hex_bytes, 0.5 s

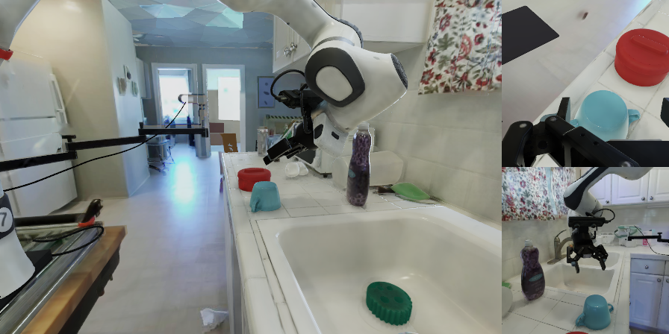R 68 146 655, -57 58 58, 71 -1 71, 87. Camera 498, 0 25 97, 100 1 0

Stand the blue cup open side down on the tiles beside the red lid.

done
